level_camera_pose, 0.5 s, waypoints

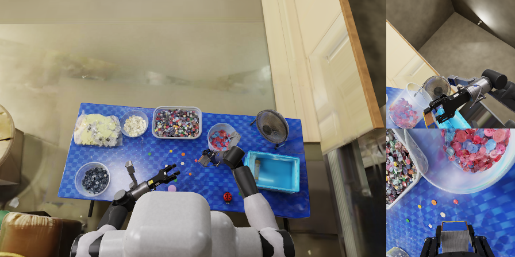R 86 1275 317, -37 91 21, 68 41 -61, 42. L -69 1189 237, 86 -8 51, 31 -70 -64, 62. Camera 1419, 1 94 34, 100 -1 0
R521819329463591521568541439042 L483797309586492551531430436062

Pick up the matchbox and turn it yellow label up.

R497779322424564512563577490000
